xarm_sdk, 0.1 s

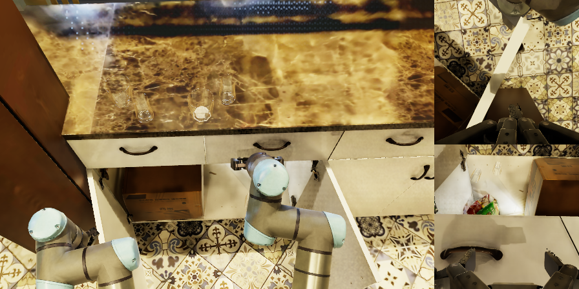R 455 -130 -44, 60 0 -80, 0 100 0, 87. L 236 396 -185, 6 6 -100, -69 73 0, 0. Camera -41 -1 860, 52 -2 -85, -4 -100 -1
right.set_servo_cartesian([454.7, -130.4, -44.1, -179.9, 36.9, -179.8])
right.set_gripper_position(845)
left.set_servo_cartesian([235.8, 396.5, -184.5, 179.8, 4.9, -136.6])
left.set_gripper_position(0)

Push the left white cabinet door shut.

right.set_servo_cartesian([461.9, -119.8, -32.9, -179.9, 37.3, -179.7])
left.set_servo_cartesian([232.9, 398.7, -195.8, 179.9, 4.2, -135.4])
